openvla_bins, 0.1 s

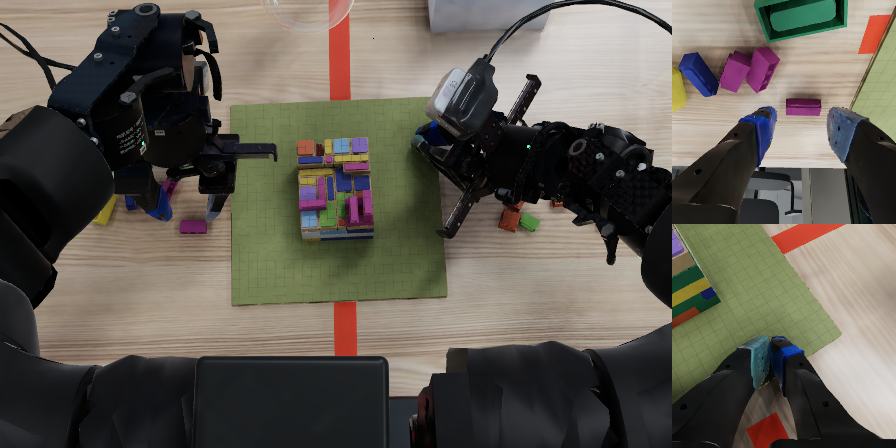R 78 -78 896, -67 -20 72, 51 -83 25, 0. L -132 -10 872, 1 59 81, 100 -1 -1, 33. Camera 849, -1 -29 -96

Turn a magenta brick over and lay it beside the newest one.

128 128 128 128 128 128 0 128 128 129 128 128 129 91
